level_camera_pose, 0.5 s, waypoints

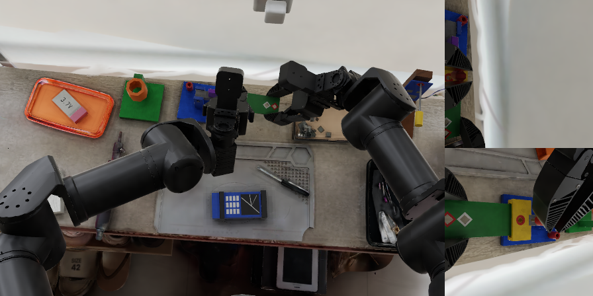R 114 1094 393, -60 79 9, 15 0 99, 46. L 24 1020 403, 12 67 73, 99 -1 -15, 13. Camera 1155, 0 97 26, 100 0 0
R529774348440579509515500599046 L506755351512567573599499485013

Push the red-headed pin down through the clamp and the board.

R527773349440579509515499599000 L506758351511567573599500485000
